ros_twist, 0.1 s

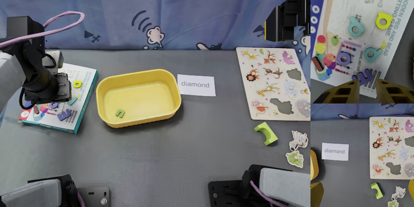R 273 -272 310, 47 0 -88, -1 -100 0, 94. L 258 257 106, 23 4 -97, 10 -99 -2, 18. Camera -25 33 625, 44 -5 -90, -5 -100 3

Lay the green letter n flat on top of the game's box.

right_twist: {linear: {x: 0.000, y: 0.000, z: 0.000}, angular: {x: 0.00, y: 0.00, z: 0.00}}
right_gripper: {position: 0.094}
left_twist: {linear: {x: -0.005, y: -0.088, z: 0.011}, angular: {x: 0.01, y: 0.09, z: -0.33}}
left_gripper: {position: 0.019}
